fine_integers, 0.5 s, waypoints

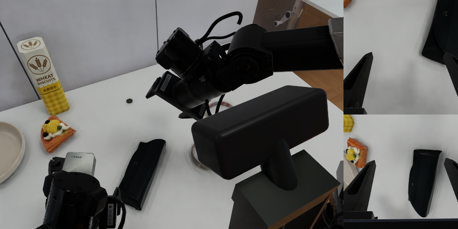R 337 -70 149, 58 21 -79, -53 -64 -56, 84. L 244 134 98, 73 -29 -62, -44 -89 -10, 88. Camera -25 105 565, 60 -31 -74, -46 -89 0
33713,-7029,14893,-24121,10047,-6725,8430,24402,13420,9796,26496,-6909,13065,8790

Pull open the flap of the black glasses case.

33139,-2608,10499,-24826,10564,-5974,8410,23919,10472,7934,26617,-7751,12505,8781
